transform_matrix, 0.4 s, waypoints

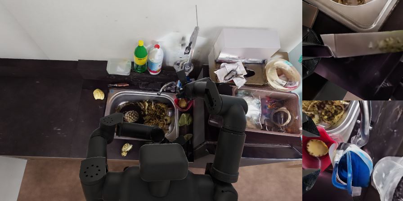R 544 -179 163, 32 -7 -95, 32 -93 17, 62. L 182 -67 30, 0 -8 -100, -88 -48 4, 24. Camera 34 34 1329, 37 0 -93, 3 -100 1
right matrix: 0.892 0.321 0.318 0.544 0.358 -0.931 -0.066 -0.179 0.275 0.173 -0.946 0.163; gripper: 0.062
left matrix: 0.482 -0.876 -0.001 0.182 -0.873 -0.481 -0.078 -0.067 0.068 0.038 -0.997 0.030; gripper: 0.024

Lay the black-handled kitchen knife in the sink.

right matrix: 0.892 0.321 0.318 0.544 0.358 -0.931 -0.067 -0.179 0.274 0.173 -0.946 0.163
left matrix: 0.642 -0.765 -0.051 0.169 -0.757 -0.623 -0.197 -0.044 0.119 0.166 -0.979 0.117; gripper: 0.010
